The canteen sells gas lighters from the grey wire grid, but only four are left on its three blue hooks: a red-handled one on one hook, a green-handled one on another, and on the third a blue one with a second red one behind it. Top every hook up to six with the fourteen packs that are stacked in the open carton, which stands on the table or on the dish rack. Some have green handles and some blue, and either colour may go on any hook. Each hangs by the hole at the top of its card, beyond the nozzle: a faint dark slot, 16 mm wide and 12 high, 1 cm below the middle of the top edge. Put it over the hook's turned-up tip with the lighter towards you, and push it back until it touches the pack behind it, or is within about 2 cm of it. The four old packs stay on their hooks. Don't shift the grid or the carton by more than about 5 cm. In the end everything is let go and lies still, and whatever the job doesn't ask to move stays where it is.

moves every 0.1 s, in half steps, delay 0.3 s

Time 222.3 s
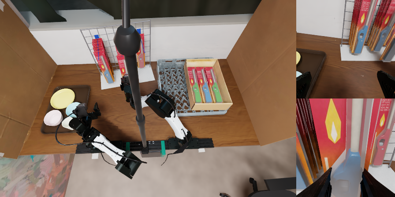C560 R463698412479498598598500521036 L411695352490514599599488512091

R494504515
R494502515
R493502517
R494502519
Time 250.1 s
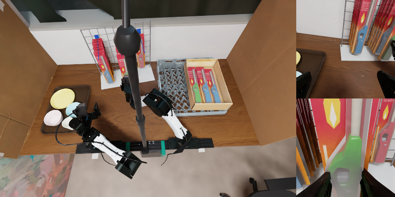C560 R463705415480498598598500520036 L411695352490514599599488512091

R494496521
R496498518
R496498518
R496498518499500504490
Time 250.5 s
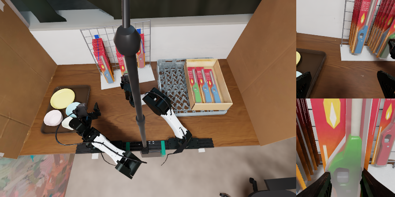C560 R462705420480498598598500520036 L411695352490514599599488512091

R497498516
R499494509501500504490
R499490503503498501490
R499490503
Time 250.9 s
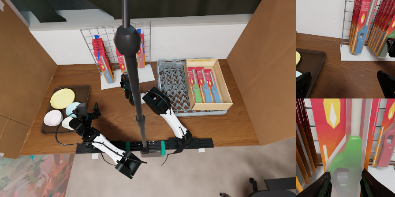C560 R461705423480499598598499520036 L411695352490514599599488512091

R500490500
R501490502
R501490502
R501490502
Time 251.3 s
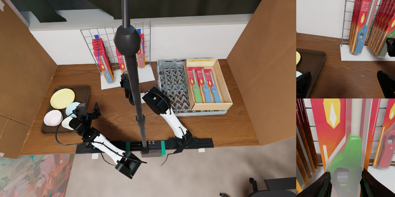C560 R461705423479499598598500521036 L411695352490514599599488512091

R501490502
R500492500
R500492500
R500492500
R500492500
R500492500
R500494500
R500494500
R500494500
R500494500
R500494500
R500496500
R500496500
R500496500
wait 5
R500498500500500500515
R500496500500500500515
R500496500500502500513
hold
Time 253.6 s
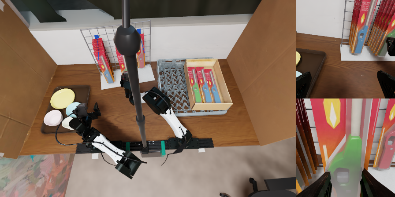C560 R461705423479498598598500521036 L411695352490514599599488512091

hold
hold
R508480460501502504500
R512456422505502509500
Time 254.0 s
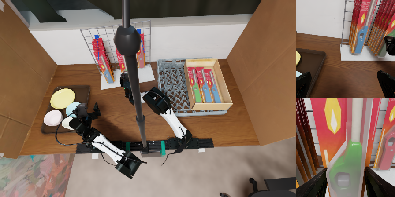C560 R461704424479497598598500521049 L411695352490514599599488512091

R533466409501502508500
R541494408496500506500
R553526425490500501500
R570544451484502497500
R580542469482502496500
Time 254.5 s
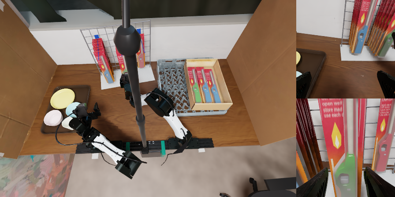C560 R463695414479492597598505521049 L411695352490514599599488512091

R589534481482502496500
R573530491485500499500
R573530491485500499500
R575534484482498496500
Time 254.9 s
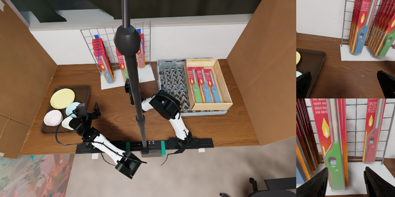C560 R474697406480498598598503520049 L411695352490514599599488512091

R585534482480498496500
R561526486485498499500
R561526486485498499500
R569534486480496496500
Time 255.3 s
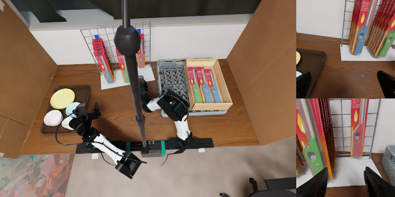C560 R487698406482505598598502518049 L411695352490514599599488512091

R586534486477498495500
R559526489483498499500
R554526486483498499500
R565534485478498497500
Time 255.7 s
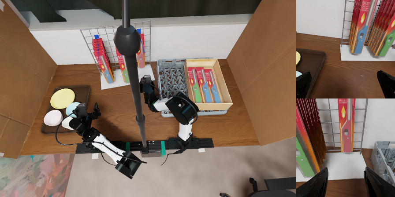C560 R499697405484512598599501516049 L411695352490514599599488512091

R584530485473500496500
R557524487481500500500
R547512491483498499500
R554514492477498495500
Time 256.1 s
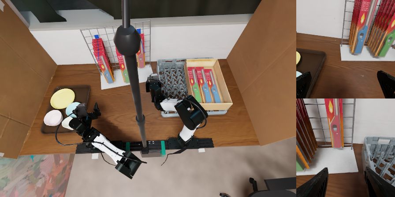C560 R510697405486521597599500515049 L411695352490514599599488512091

R570496500479500494500
R546482504489498499500
R542478505487498500500
R552490499480498496500
